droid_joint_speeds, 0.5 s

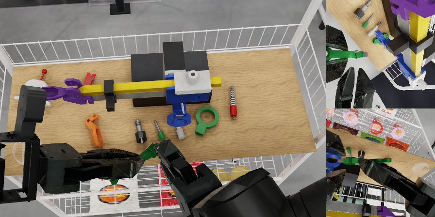R joints -99 -17 123 -126 -69 59 -41, 443 23 145, 69 33 -65, 59 26 76, 26. L joints -21 38 -21 -99 62 67 -29, 449 71 123, 16 -85 -50, -60 -49 64, 14. Camera 239 38 774, 43 -3 -90, -8 -100 0

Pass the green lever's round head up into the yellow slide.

[0.02, -0.01, -0.02, 0.00, 0.02, 0.02, 0.02, 0.72, 0.00, 0.00, 0.00, 0.00, 0.00, 0.00, 0.00, 1.00]
